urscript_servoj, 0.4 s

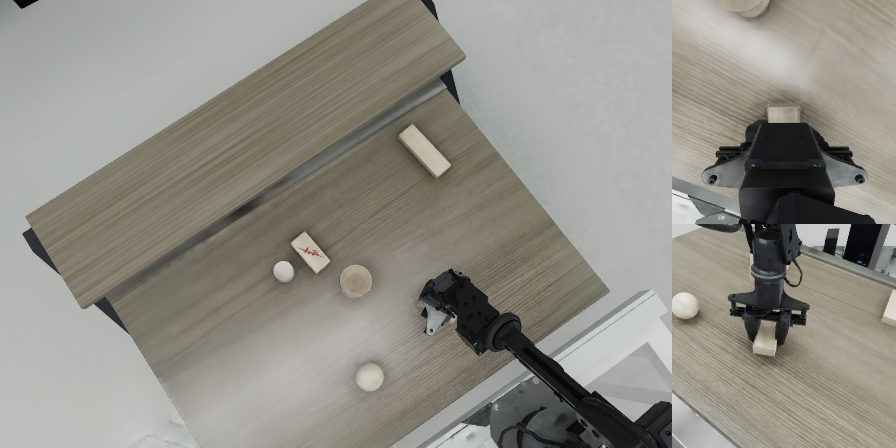R joints 6 2 39 -1 50 -22, 245 27 29, -2 -1 -100, 48 -87 0, 29. Camera 284 185 934, 16 -10 -98, -53 -85 0
servoj([0.1037, 0.0266, 0.6723, -0.0185, 0.8743, -0.3851])
rq_move(124)

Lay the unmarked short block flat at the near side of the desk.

servoj([0.1037, 0.0545, 0.6939, -0.0197, 0.8109, -0.3933])
rq_move(158)
